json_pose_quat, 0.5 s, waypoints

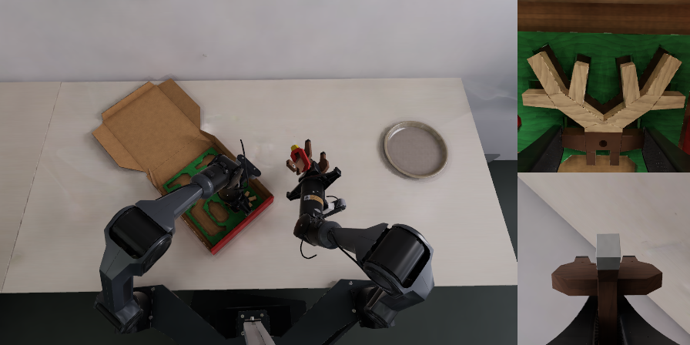R 356 -173 107, 89 -17 -43, -18 73 -66, 10. L 290 61 36, -1 1 -100, -75 -66 -1, 57. Camera 7 -11 956, 37 -1 -93, -2 -100 0
{"right": {"position": [0.356, -0.173, 0.107], "rotation": [0.469, -0.262, 0.803, -0.259], "gripper": 0.010}, "left": {"position": [0.290, 0.061, 0.036], "rotation": [0.006, -0.911, 0.412, 0.006], "gripper": 0.057}}

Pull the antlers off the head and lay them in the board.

{"right": {"rotation": [0.470, -0.263, 0.802, -0.259], "gripper": 0.000}, "left": {"position": [0.292, 0.061, 0.024], "rotation": [0.002, -0.911, 0.412, 0.003], "gripper": 0.017}}
